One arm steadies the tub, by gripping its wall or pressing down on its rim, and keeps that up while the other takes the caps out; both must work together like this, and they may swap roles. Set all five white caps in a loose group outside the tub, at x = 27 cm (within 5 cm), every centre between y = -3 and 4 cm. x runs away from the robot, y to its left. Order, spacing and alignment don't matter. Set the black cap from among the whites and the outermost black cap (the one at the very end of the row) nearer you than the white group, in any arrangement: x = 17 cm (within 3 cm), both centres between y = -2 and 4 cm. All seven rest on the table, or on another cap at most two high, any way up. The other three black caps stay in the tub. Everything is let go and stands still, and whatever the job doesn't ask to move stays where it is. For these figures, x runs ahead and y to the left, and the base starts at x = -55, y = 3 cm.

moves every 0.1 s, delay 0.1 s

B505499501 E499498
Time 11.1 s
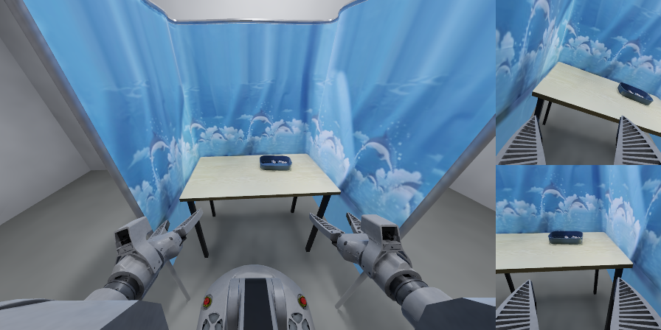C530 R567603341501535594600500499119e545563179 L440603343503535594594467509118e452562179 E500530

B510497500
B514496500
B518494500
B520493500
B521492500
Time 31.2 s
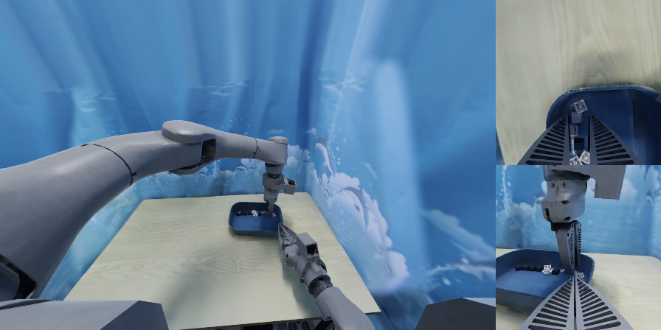C531 R532636350478527594597500523000e555585189 L525645375501600508487508401029e467522324 E500530

R499504501
R499504501
R500505500
R500500500
hold
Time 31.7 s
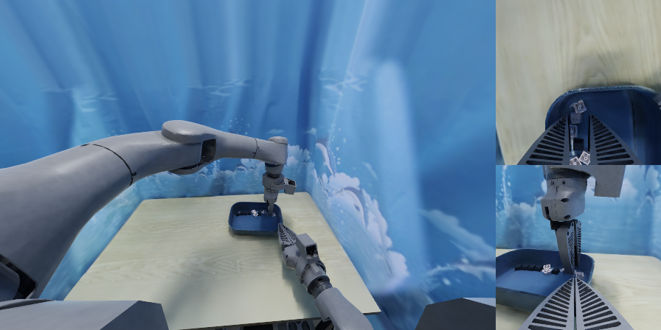C531 R532637351478526594597500523000e555585189 L525645375501600508487508401029e467522324 E500530

hold
R500503499
R500503499
R499502499
hold
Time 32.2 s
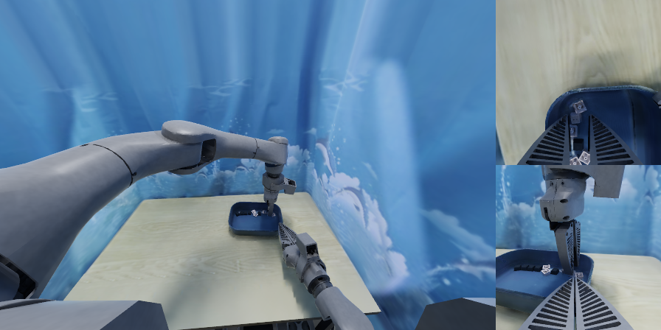C531 R532637351478527594597500523000e555585189 L525645375501600508487508401029e466522324 E500530

hold
R499501500 L500501501502505499500
R499502500 L500502502504509497500
L501503502503506497500
L500504502
L502505501
L502506500
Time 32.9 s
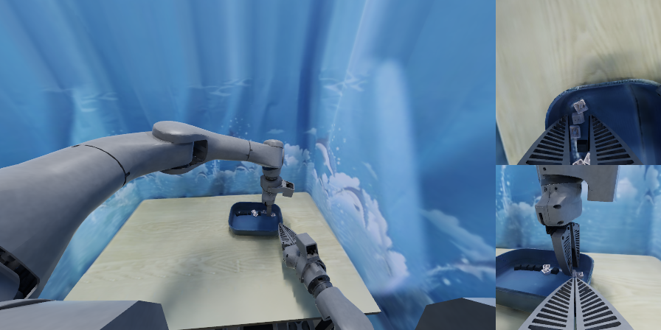C531 R532637351478527594597500523000e555585189 L525647376504599512480512403029e462523325 E500530

L502503501
L502503500
L502504501
L501503500
hold
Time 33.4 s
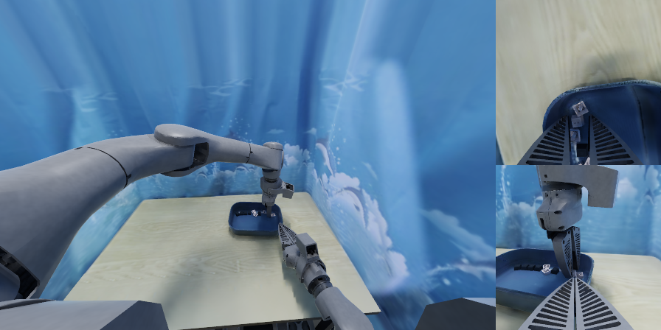C531 R532637351478527594597500523000e555585189 L525649376504599512480512403029e462524325 E500530

L501501500498500500495
L500501499496500501495
L500501500495500501494
L500501500495500501500
hold
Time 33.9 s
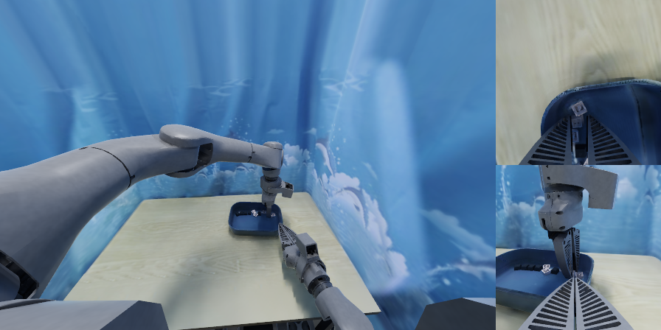C531 R532637351478527594597500523000e555585189 L524650376503600506481507402022e465524324 E500530

hold
hold
hold
L500499500500501500495
L500499500500501500495
L500499501500500500495
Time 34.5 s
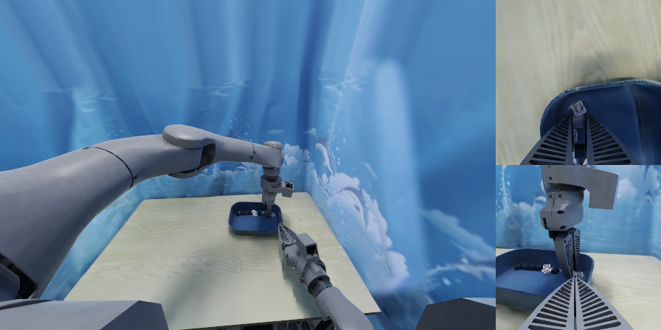C531 R533638348478527594597500523000e555586187 L525651373503600505480505402018e467526321 E500530

L501499501500500500495
L500500501500500500495
L500500499500500500495
L500500499500500500495
L500500500500500500495
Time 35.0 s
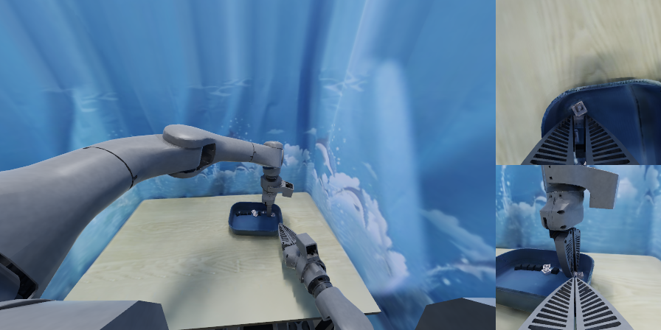C531 R533638348478527594597500523000e555586187 L525651373503600505480506402015e467525321 E500530

L500491500499500500508
L500482500
L501464501
L501451500
L500467502
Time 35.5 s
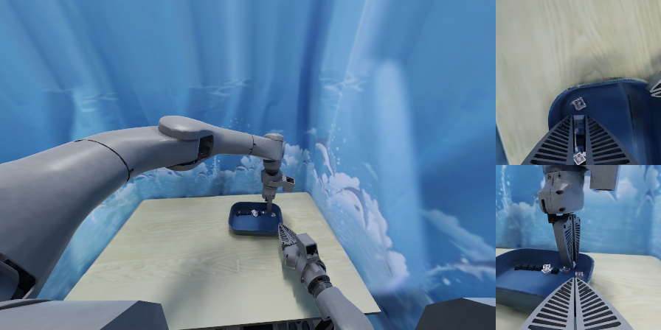C531 R533638348478527594597500523000e555586187 L525641373503600504479505402015e466521321 E500530

L500488501
L500499498
L500500498
L500500498
L500500498
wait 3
L486498495
L472496491500499500500
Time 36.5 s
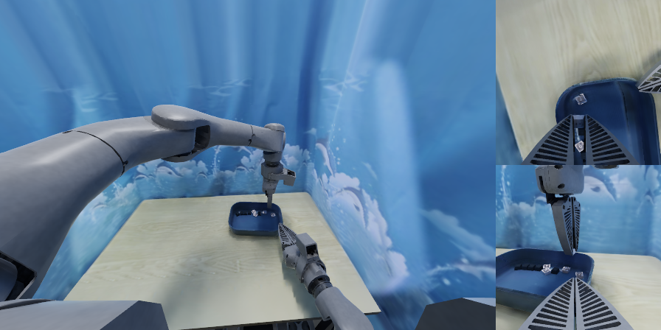C531 R533638348478527594597500523000e555587187 L524636373503600504479505402015e464516321 E500530

L464494492
L476496497
L477496497500498500500
L471496493
L464496492499498500500
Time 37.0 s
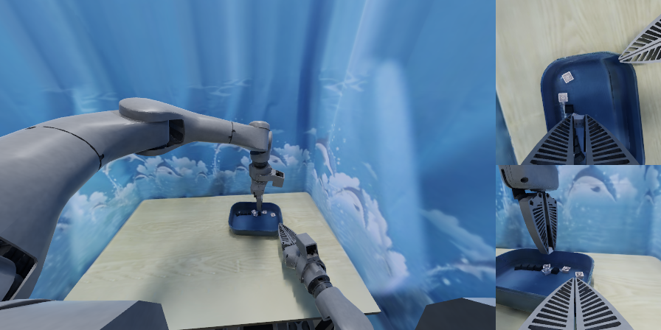C531 R533638348478527594597500523000e555587187 L511634368503600504481504402015e449512322 E500530

L477497496
L477498496
L470499492
L463499491500498501500
L476499496
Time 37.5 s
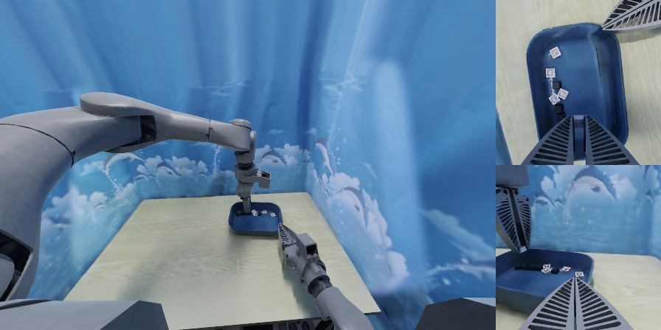C531 R533638348478527594597500523000e555587187 L497633364502600503482503402015e435510321 E500530

L477500496
L470502493500499500500
L464502491
L478500496
L479502498500499500500
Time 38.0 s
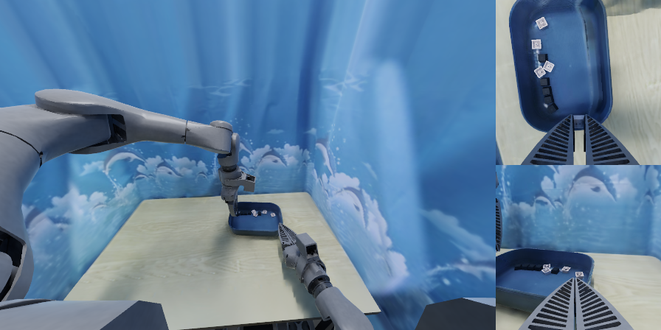C531 R533638348478527594597500523000e555587187 L482633360501600502485502401015e423508317 E500530

L472505495
L468506493
L481503497
L493510501
L498517503
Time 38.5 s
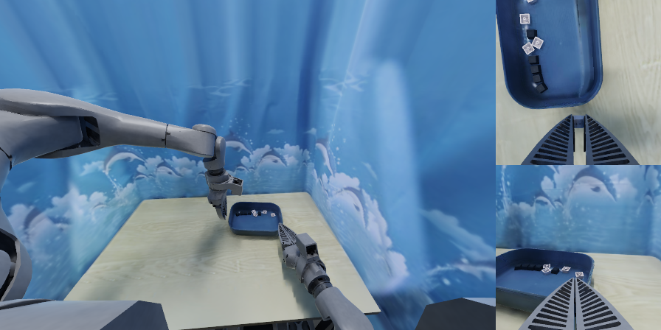C531 R533638348478527594597500523000e555587187 L471636357501600501486501401015e414508313 E500530

L498520500
L498516501
L499513501
L500511502
L500509502
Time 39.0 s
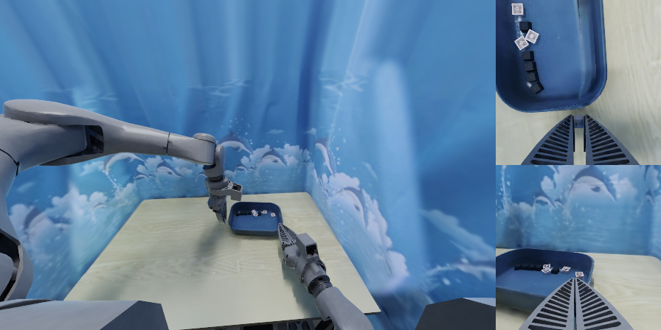C531 R533638348478527594597500523000e555587187 L470642357501600501486502401015e414512313 E500530

L500508502
L500508502
L500508502
L500508502
L500506502
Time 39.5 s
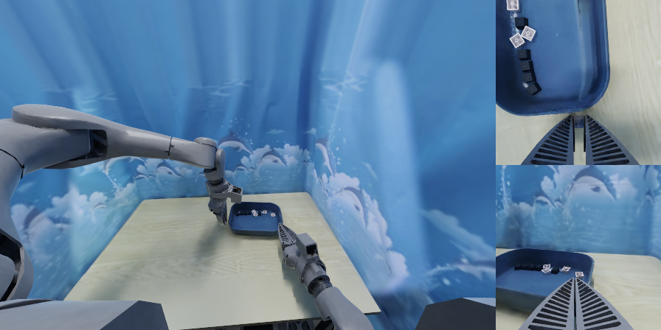C531 R533638348478527594597500523000e555587187 L470646357501600501486502401015e415514314 E500530

L500503502
L500502502
L500502502
hold
hold
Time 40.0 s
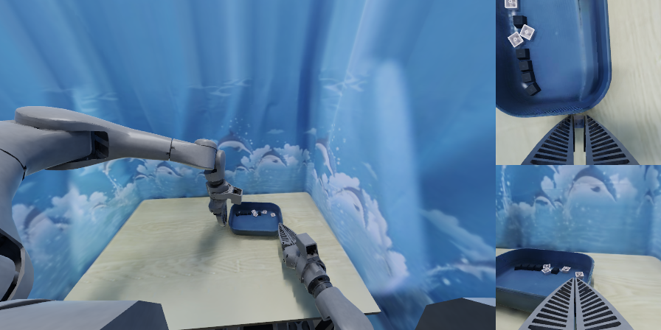C531 R533638348478527594597500523000e555587187 L470647357501600502485502401015e415515314 E500530

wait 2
R500500500 L500503500499499500500
L500505500
L501506499
L501506499
L501506500
L501505500
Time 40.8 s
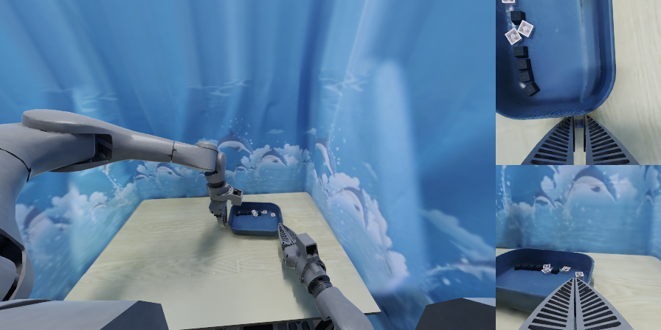C531 R533638348478527594597500523000e555587187 L470650357501600501486501401015e416516315 E500530

L501504499
L500503500
L500501500500500500514
L500500500500500500505
hold
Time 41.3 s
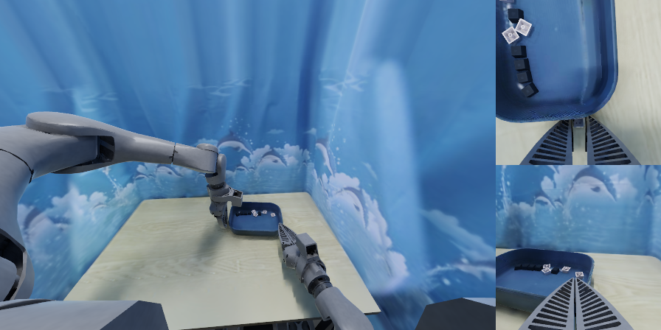C531 R533638348478527594597500523000e555587187 L470651357501600501486501401021e416517315 E500530

hold
hold
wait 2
L500494500
L500488500
L500475499
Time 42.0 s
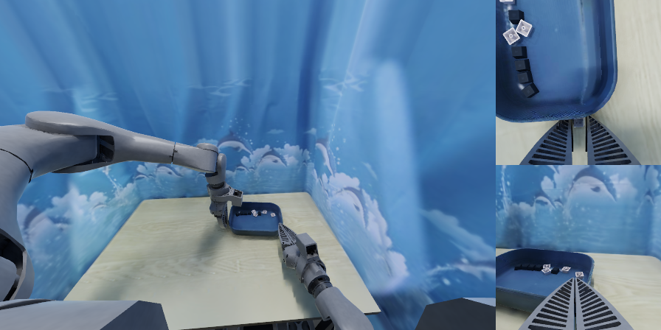C531 R533638348478527594597500523000e555587187 L471650358501600501486501401020e416516315 E500530

L499466499
L499461501
L499473501
L514482504501497499507
L527485505501494499507
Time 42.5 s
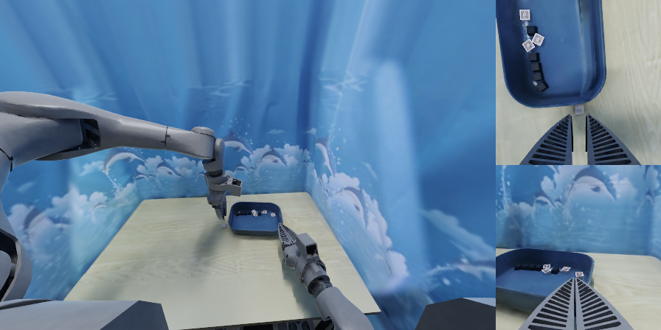C531 R533638348478527594597500523000e555587187 L471636358502600501486502401021e415509313 E500530

L528488505501494500505
L529495504500493500500
L533499505500492500500
L535502505500493500500
L523503501499496500500
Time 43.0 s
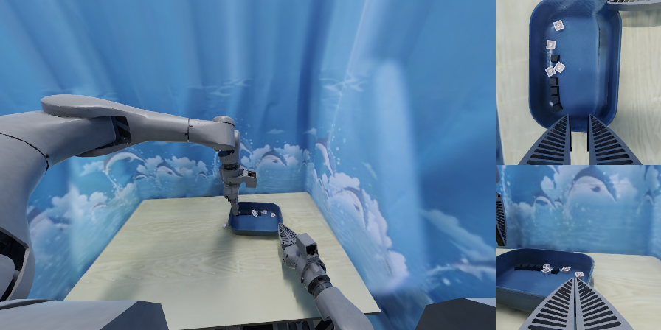C531 R533638348478527594597500523000e555587187 L487631362503600504499504400026e425510318 E500530

L523503501499495500500
L531502504500493499500
L536503504500492499500
L523504500500495500500e526500505
L524504500500495500500e528498503
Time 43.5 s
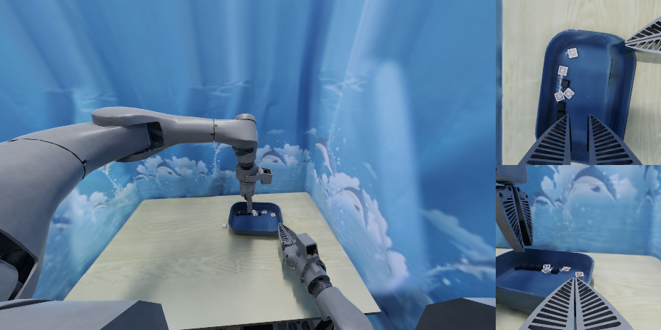C531 R533638348478527594597500523000e555587187 L501632364503600505509505401026e438515322 E500530

L532500509501494499500
L537502507501493499500
L525504501500495500500e532494499
L524503504500495500500
L532503509501494499500
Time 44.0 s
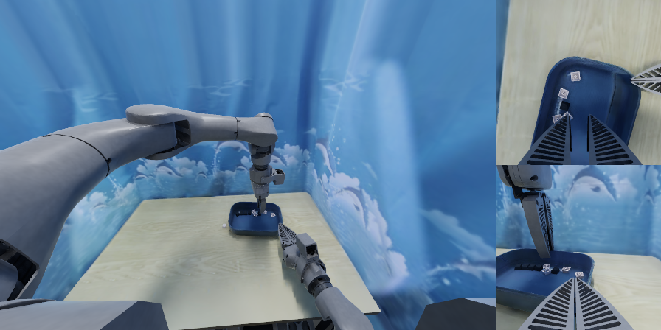C531 R533638348478527594597500523000e555587187 L514634367503600507520506402026e454515323 E500530

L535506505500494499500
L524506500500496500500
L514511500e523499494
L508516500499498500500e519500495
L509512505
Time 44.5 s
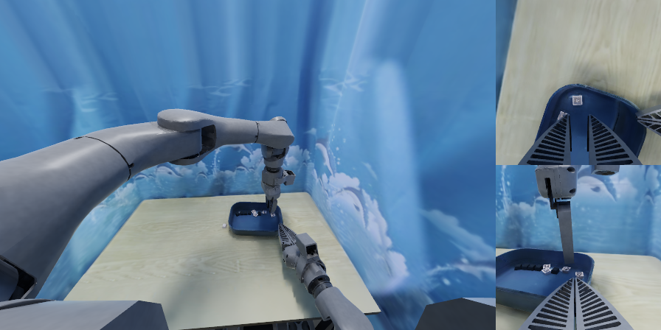C531 R533638348478527594597500523000e555587187 L525639370503600507527506404026e468517321 E500530

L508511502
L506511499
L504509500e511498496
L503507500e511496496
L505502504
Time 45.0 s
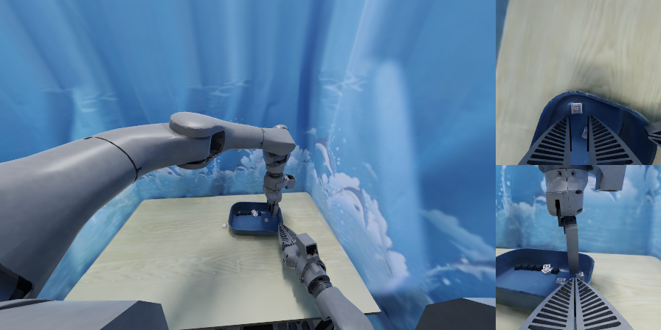C531 R533638348478527594597500523000e555587187 L527644370503600507528506404026e474519319 E500530

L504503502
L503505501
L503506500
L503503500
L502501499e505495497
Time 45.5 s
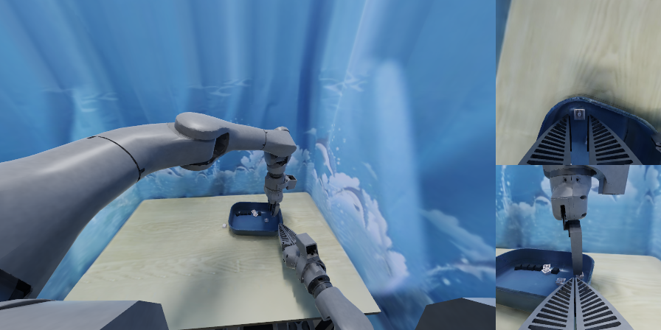C531 R533638348478527594597500523000e555587187 L529646372503600508528507404026e476519318 E500530

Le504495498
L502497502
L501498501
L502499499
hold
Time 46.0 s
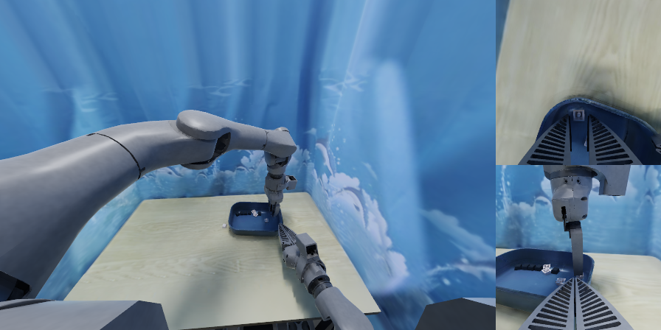C531 R533638348478527594597500523000e555587187 L529646371503600508528506404026e478519317 E500530

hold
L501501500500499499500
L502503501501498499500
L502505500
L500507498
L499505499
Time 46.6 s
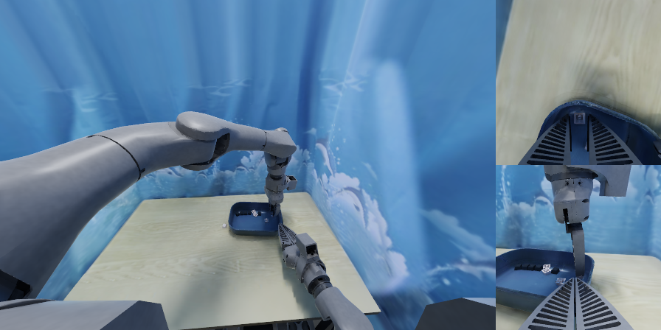C531 R533638348478527594597500523000e555587187 L530647372504600509529507405026e477519318 E500530

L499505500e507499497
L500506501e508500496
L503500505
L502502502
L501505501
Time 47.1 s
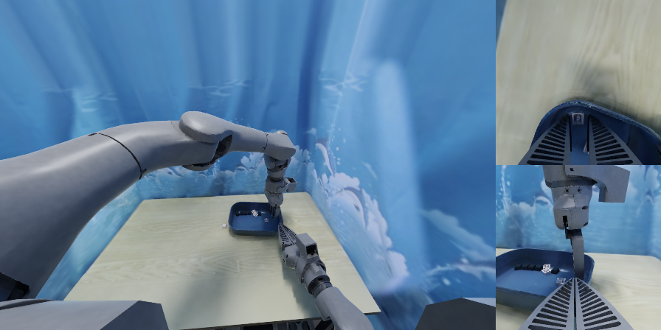C531 R533638348478527594597500523000e555587187 L530650372504600508529507405026e479520317 E500530

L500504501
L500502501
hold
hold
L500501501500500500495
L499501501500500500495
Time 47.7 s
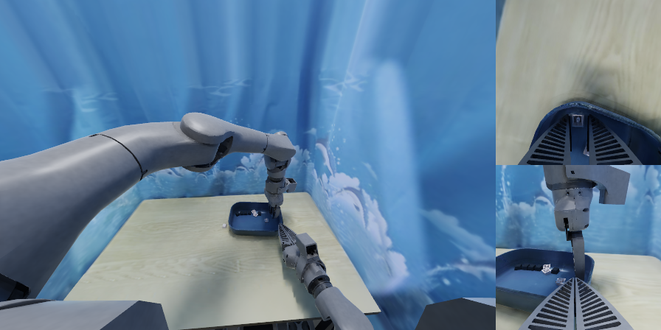C531 R533638348478527594597500523000e555587187 L530650372504600508530507405025e480520317 E500530

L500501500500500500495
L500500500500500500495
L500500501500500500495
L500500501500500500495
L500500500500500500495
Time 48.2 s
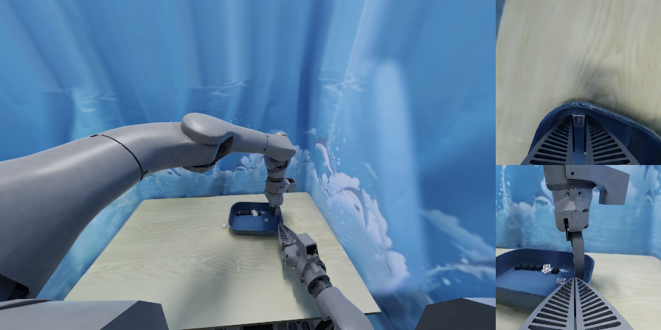C531 R533638348478527594597500523000e555587187 L530651372504600508530507405017e480520317 E500530

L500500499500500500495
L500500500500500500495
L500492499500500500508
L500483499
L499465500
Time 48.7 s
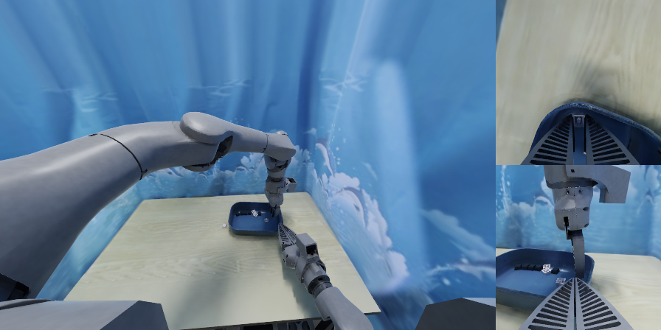C531 R533638348478527594597500523000e555587187 L530649372504600508529507405016e479519317 E500530

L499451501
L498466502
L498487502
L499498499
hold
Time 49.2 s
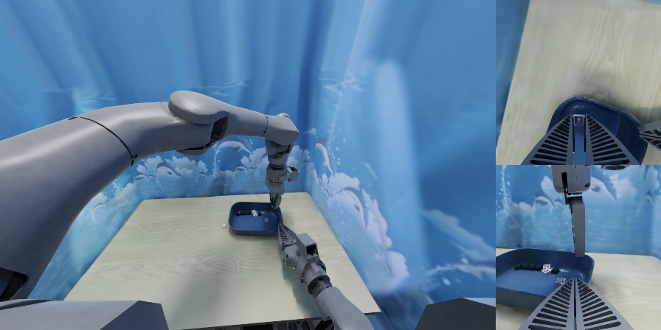C531 R533638348478527594597500523000e555587187 L530636372504600509529507405016e475510317 E500530

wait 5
L487498493499501500500
L474496486
L467495487
L466495487499500501500e467482504
L466495486e471479500
L471492491501501500500
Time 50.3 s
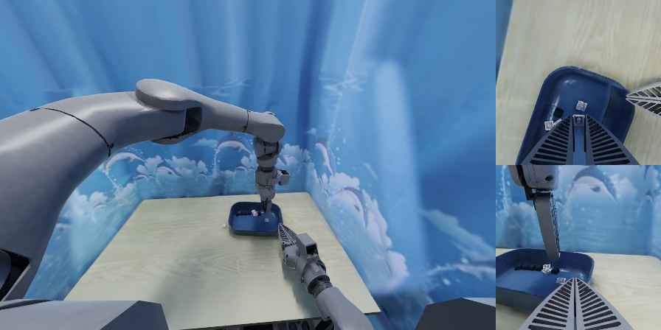C531 R533638348478527594597500523000e555587187 L517634363503600506528505404016e461505319 E500530

L470494489500502500500
L468497486
L470497487e474482494
L470498487500500499500e476480492
L472495489500501499500
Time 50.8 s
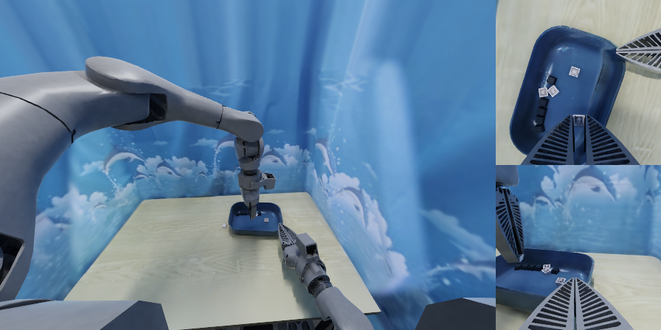C531 R533638348478527594597500523000e555587187 L501633355502600504526504404016e446498318 E500530

L472497488
L471499487500501500500
L469500487
L471501488500501500500
L472504488e476493490
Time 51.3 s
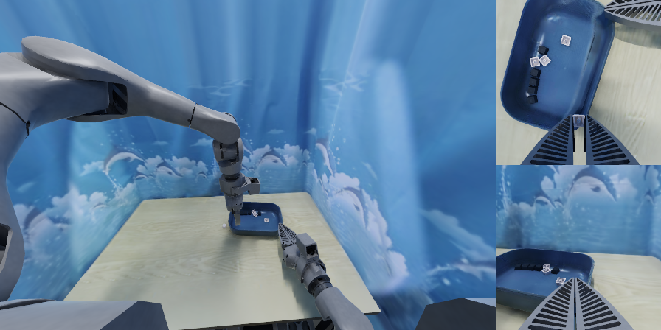C531 R533638348478527594597500523000e555587187 L486633347502600503525502403016e433493314 E500530

L472507487e477495490
L476505490500501499500
L488511497
L498516500
L501518500
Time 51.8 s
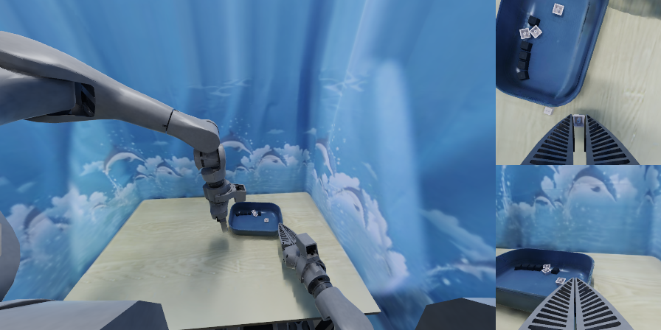C531 R533638348478527594597500523000e555587187 L475637342502600502524501403016e424493311 E500530

L500515502
L500512502
L500510503
L500509503
L501508503
